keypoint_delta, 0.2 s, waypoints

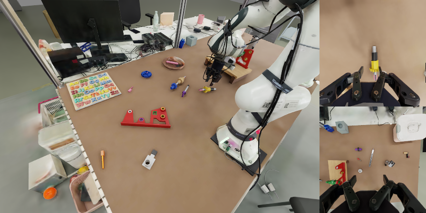R 881 185 1415, 3 100 2, 81 -4 59, 88. L 407 602 766, -12 98 -17, 29 -13 -95, 55. Camera 669, 5 76 65, 100 -7 0

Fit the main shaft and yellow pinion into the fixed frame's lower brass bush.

L509527466493512523487492533
